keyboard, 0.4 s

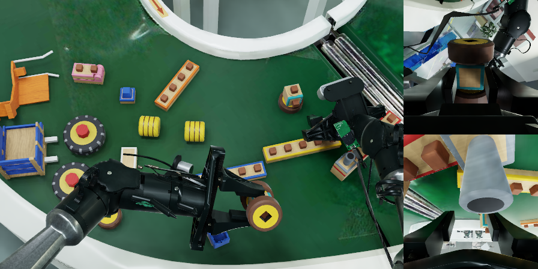R 252 969 507, -21 77 60, -94 1 -34, 51. L 86 786 256, 97 25 -4, 20 -67 72, 32. Camera 1019, 0 90 43, 100 0 0

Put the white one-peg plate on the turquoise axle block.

R> a3 f17 w1 x1 L> x32
